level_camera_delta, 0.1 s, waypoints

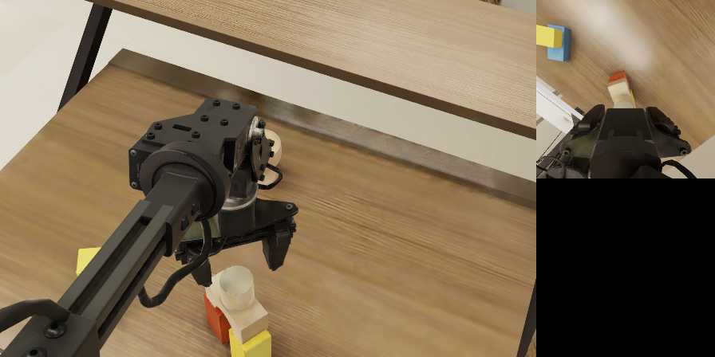R -26 462 299, 0 100 0, 96 0 29, 50. Camera 604, 0 76 65, 100 0 0

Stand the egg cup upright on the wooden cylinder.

R501489596502499499475
